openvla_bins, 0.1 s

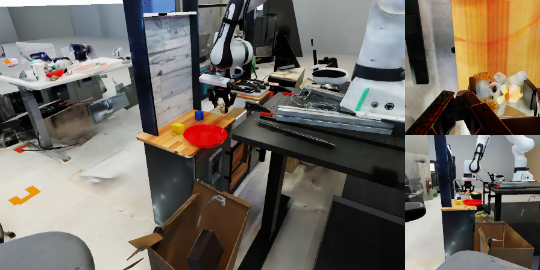R 87 -119 1138, 0 88 48, -84 -27 48, 54. Camera 488, 0 -88 -47

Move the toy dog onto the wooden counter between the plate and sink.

129 131 131 128 128 128 39
